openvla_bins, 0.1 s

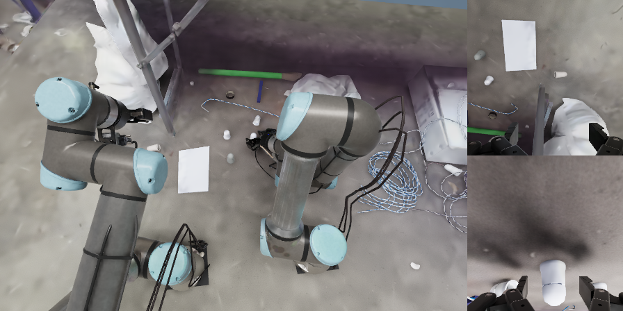R 92 -89 1155, -44 -23 87, -80 53 -27, 66. L -298 -103 720, -4 -3 100, -100 9 -4, 88. Camera 1007, -2 -47 -88

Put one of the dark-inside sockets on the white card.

128 128 128 128 128 128 191 128 128 128 128 128 128 255
